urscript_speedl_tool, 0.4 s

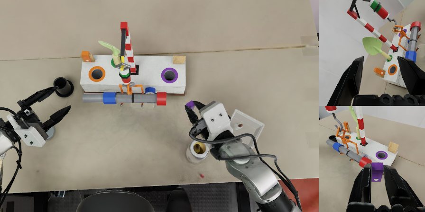R 77 733 222, -51 36 78, 84 3 54, 17. L -224 701 230, 77 10 63, 35 76 -55, 53. Camera 924, 0 96 29, 100 0 0

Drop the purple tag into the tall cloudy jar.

speedl(in_tool([-0.026, -0.032, -0.075, 0.39, -0.01, -0.14]), a=5) # right
rq_move(255) # right
speedl(in_tool([0.000, 0.000, 0.000, 0.00, 0.00, 0.00]), a=5) # left
rq_move(96) # left
